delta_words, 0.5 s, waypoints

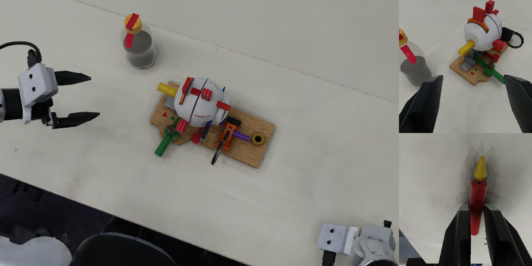R 312 929 19, 26 96 -8, 29 0 96, 11. L -181 763 262, 87 43 24, 27 -2 -96, 58. Camera 941, 0 97 26, 100 0 0

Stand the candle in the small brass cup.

R left 1 up 14 near 1 tipleft 1 close 11 L right 0 tipaway 0 close 1
